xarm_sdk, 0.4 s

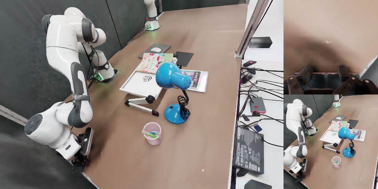R 352 -588 4, 0 0 -100, 56 -83 0, 63. Camera 826 -547 642, -46 51 -73, 86 47 -21
arm.set_servo_cartesian([351.8, -587.7, 4.1, 180.0, -0.1, 34.0])
arm.set_gripper_position(850)

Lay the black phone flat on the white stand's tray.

arm.set_servo_cartesian([311.8, -621.6, 5.3, 180.2, -0.2, 19.6])
